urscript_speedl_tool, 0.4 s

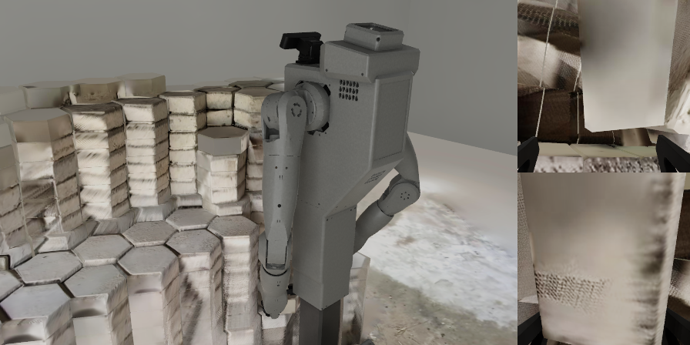R 190 1157 1848, -83 54 15, -51 -84 17, 78. L 57 1153 1694, 2 25 97, 28 93 -24, 88. Camera 1836, 0 34 94, 100 0 0

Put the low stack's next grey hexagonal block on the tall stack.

speedl(in_tool([0.000, 0.000, 0.000, 0.00, 0.00, 0.00]), a=5) # right
rq_move(146) # right
speedl(in_tool([0.007, 0.050, 0.035, 0.00, 0.11, 0.01]), a=5) # left
rq_move(1) # left
